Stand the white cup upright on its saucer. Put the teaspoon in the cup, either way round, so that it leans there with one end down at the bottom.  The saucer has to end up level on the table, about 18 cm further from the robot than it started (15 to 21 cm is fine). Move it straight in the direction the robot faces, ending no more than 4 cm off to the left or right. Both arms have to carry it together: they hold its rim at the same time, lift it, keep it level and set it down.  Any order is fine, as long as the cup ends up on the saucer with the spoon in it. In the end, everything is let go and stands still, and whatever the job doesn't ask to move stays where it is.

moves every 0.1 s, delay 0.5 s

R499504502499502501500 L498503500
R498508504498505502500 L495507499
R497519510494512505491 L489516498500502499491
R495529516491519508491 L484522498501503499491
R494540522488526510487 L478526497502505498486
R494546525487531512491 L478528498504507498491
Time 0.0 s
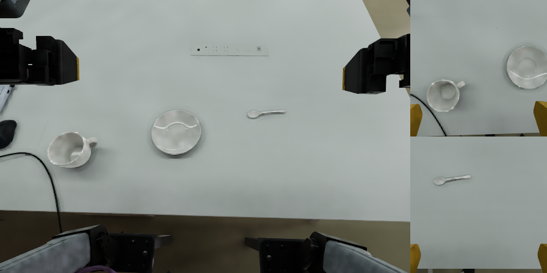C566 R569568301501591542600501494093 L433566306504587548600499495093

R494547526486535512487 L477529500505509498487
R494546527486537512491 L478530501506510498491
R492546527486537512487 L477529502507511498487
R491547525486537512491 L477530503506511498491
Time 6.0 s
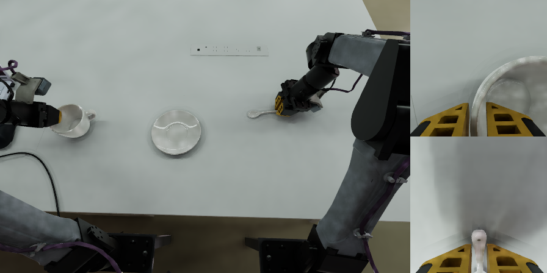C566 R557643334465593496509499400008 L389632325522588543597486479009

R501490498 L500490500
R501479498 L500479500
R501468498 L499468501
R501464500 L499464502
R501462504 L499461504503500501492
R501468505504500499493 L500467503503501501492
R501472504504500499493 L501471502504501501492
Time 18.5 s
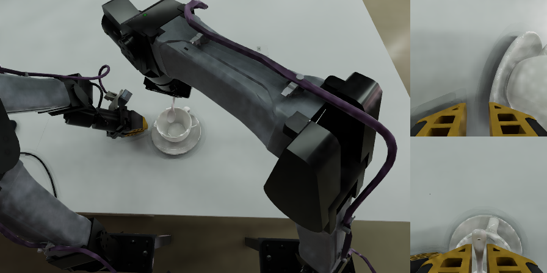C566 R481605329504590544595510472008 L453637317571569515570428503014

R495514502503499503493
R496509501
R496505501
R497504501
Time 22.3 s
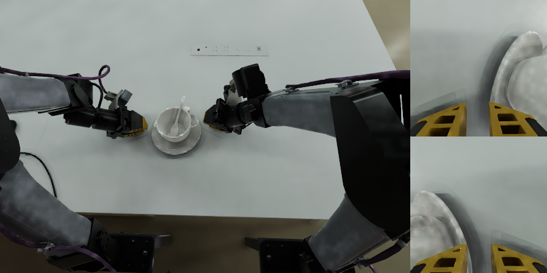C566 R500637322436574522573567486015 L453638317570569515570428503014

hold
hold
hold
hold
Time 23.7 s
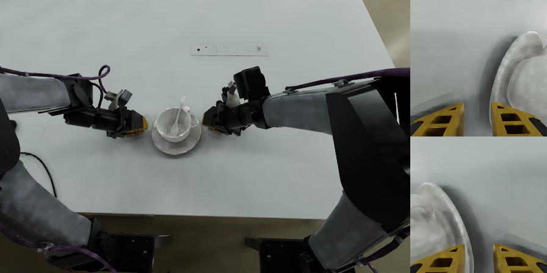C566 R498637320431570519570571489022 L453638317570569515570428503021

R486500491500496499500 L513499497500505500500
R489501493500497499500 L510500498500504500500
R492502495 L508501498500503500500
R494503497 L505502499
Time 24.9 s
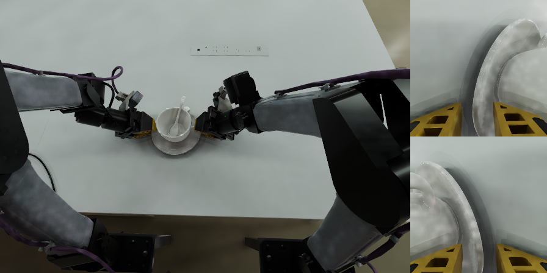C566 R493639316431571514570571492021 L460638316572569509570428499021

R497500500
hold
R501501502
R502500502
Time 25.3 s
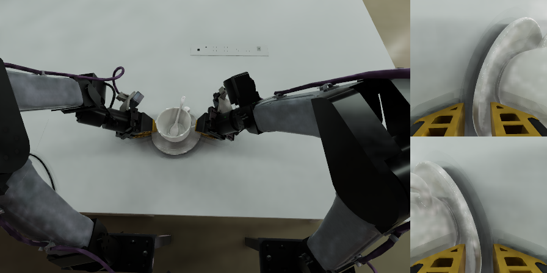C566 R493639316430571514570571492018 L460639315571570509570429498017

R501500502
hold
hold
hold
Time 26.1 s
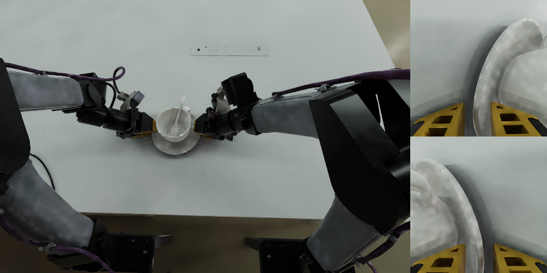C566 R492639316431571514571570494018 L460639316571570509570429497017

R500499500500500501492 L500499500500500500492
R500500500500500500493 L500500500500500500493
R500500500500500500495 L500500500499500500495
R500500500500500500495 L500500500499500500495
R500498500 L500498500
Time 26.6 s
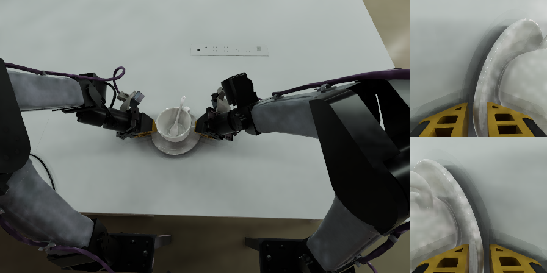C566 R492639316431571514571570493011 L460639316571570509570429497010

R500496500 L500496500
R500490503 L500490503
R500484506 L500484506
R500478517 L500478518
R500473528 L501473530
R501474545 L502474546
R502481552 L504481553
R503489555 L504490556
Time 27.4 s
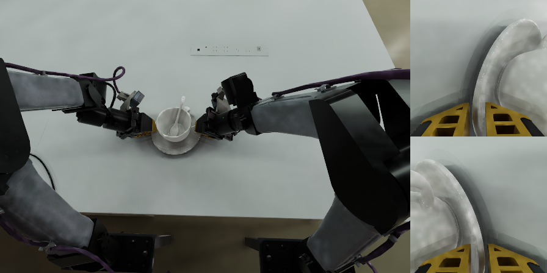C566 R492639316431571514571570493009 L460639316571570509570429498009

R504492555 L505493556497499498491
R504493555497498500492 L505494555497499498491
R504493554 L505494554497499499491
R504497546 L505498547497499499491
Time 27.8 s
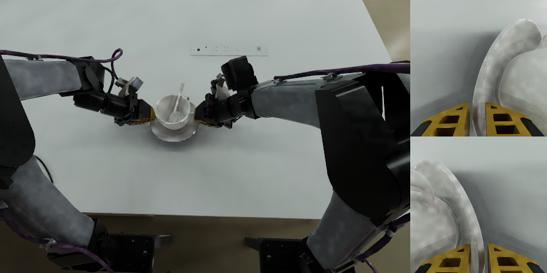C566 R492634326431571516571570494009 L460633326570570510571430495009

R504501538 L506502539496499498492
R504506524497499500492 L505507525495499498491
R503509516497499501492 L504510517496499498492
R503507507 L504508508496499499492
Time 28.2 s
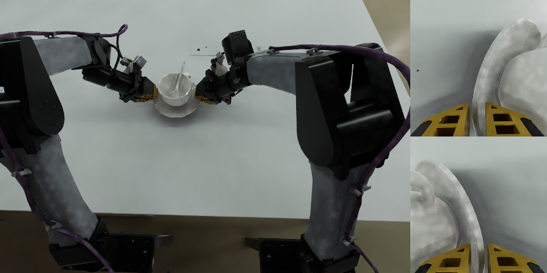C566 R492634346431571515571570494009 L460633346570570510571430495009

R502504505 L504505506
R502500504 L503501505
R502501503 L503502504
R502501503 L503502504
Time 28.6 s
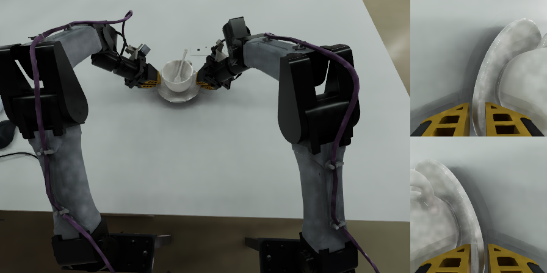C566 R493637359431571515571570494009 L461636359570570510571430495009

R502501503 L503501504
R502501503 L503502504
R502501503 L503502504
R502501502 L503502503
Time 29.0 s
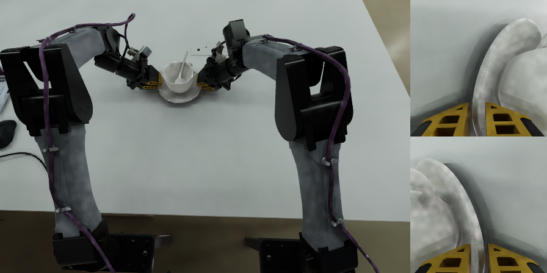C566 R493639360431571514571570493009 L461638360571570509571429496009

L503502502
R501501499499500499514 L502501500498500499514
R501501498499500499510 L502502499498500499509
R500501498499500499508 L501501499499500499507
L500499498
L498497499
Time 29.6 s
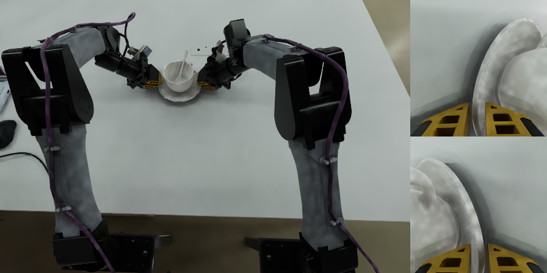C566 R493639361430570514570571495009 L461638361571570509571429496009

L498498499
L498498499
L499498499
L500498499
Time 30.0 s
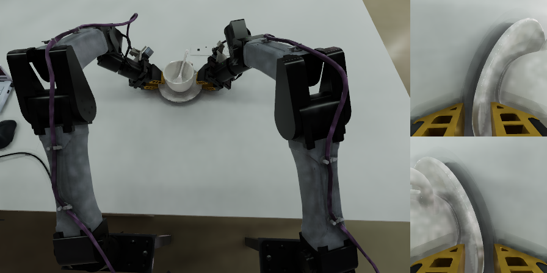C566 R494640361430570513570571494019 L462639361571570508570429498018

L500498499
L500498499
L500498500
L501497500
L500497501
L500497501
L499497501
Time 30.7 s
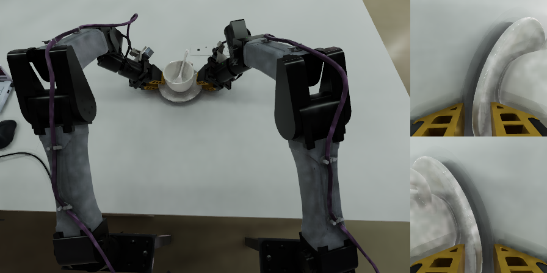C566 R494640361431571513571570494019 L463640361571570508570429499018

L499497501
L499498501
L500497501
R501496500 L499495501
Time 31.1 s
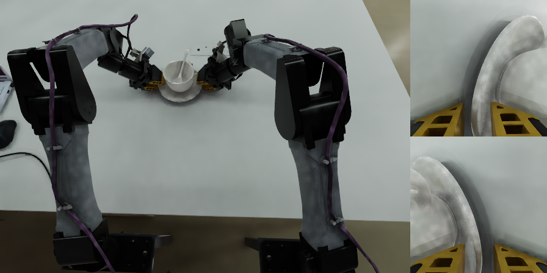C566 R494640361431571513571570494019 L463640360572569508570428498018

R501493500 L498492501
R504487500 L494486501
R507480499 L491480501
R513474500 L484474502
R519469500 L478469505
R528461499 L469466502504499501500
R534454496504499501500 L464467497504499501500
R540448493504499502500 L461467492504500500500
R541446488504498502500 L460462493506500500500
R531455484503497503500 L468463495506501500500
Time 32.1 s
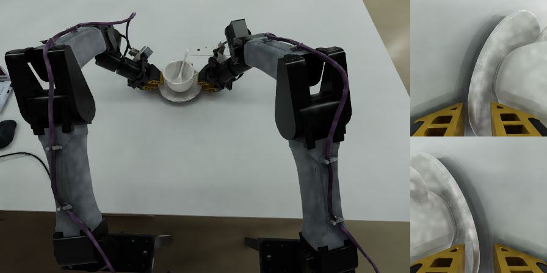C566 R495640360431572511571570491019 L461637360572569506569428498018

R520466481502496503500 L478467495506501500500
R507478482500495504500 L490475496504502500500
R500484484500495504500 L497482497
R497485487500495504531 L500485499502501500531
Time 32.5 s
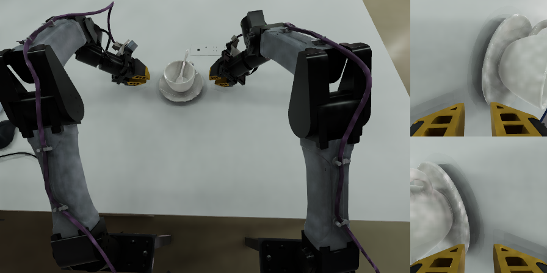C566 R506632361433573514572568489019 L450631359572569509570428497018

R497485489501496504531 L501487501502500500531
R497484490501497504517 L500487502502500500517
R497484491501497504500 L500487502
R497484493501497504500 L500488502
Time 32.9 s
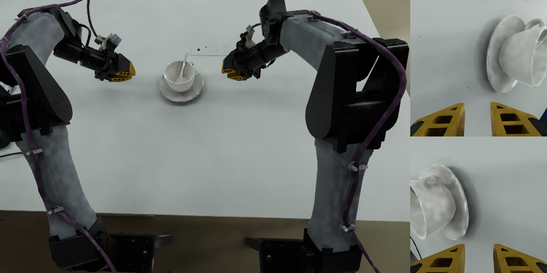C566 R514626359434573516573568490019 L442625358571569512570429494018

R498486496502498503500 L501490502
R499492498 L501494501
R501498499 L500497501
R501502500
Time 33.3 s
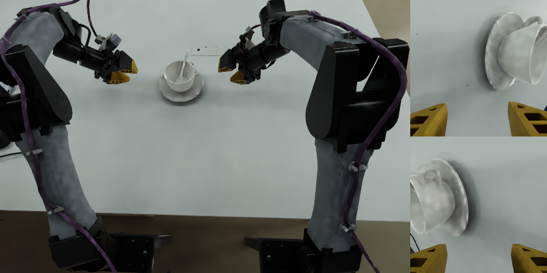C566 R514626358433573514572569491049 L442624358571569512570429494048

R502504500
R501503500 L500502500
R501503500 L500503500
R500502501 L500502500
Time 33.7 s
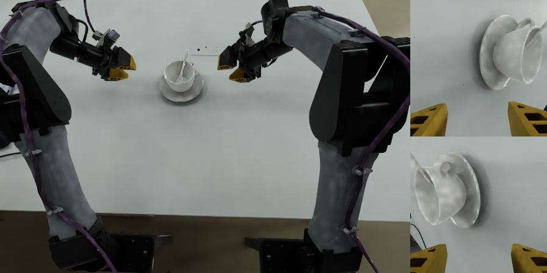C566 R513621356430570514570571494049 L442622358571569513570429492048

R500502501 L500503500
L500502500
L500502500
L500502500
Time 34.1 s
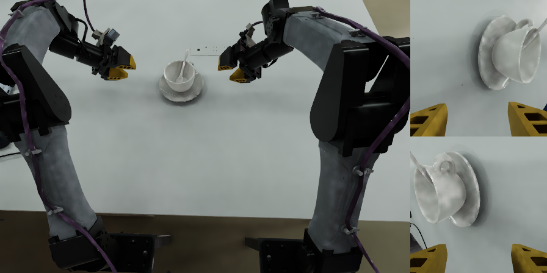C566 R513622356430570513570571494049 L442621358571569513570429492048

L500502500
L500502500
L500502500
L500502500
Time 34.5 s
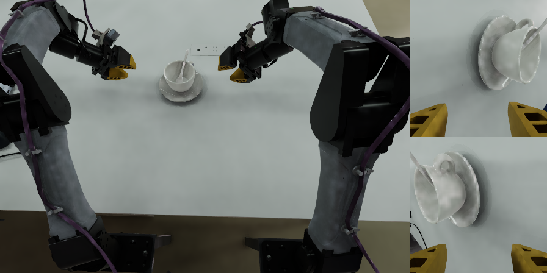C566 R513622356430570513570571494049 L442621358571569513570429492048

L500502500
L500502500
L500502500
L500502500
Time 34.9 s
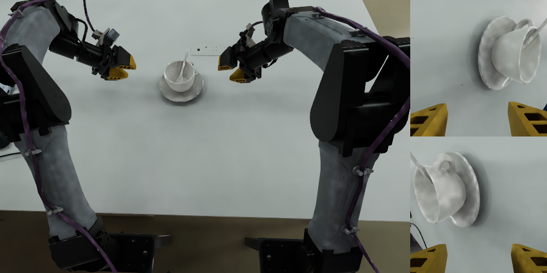C566 R513622356430570513570571494049 L442621358571569513570429492048

L500502500
L500502500
L500502500
L500502500
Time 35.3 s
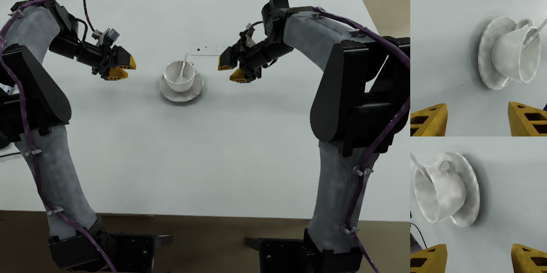C566 R513622356430570513570571494049 L442621358571569513570429492048

L500502500
L500502500
done
